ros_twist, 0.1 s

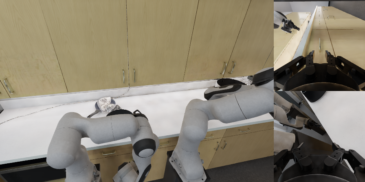R 219 -462 100, -17 73 -67, 73 -36 -58, 85. L 188 -148 -115, 50 -87 0, 1 0 -100, 35. Camera -451 86 889, 83 -16 -53, -19 -98 0

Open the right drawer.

finished: true
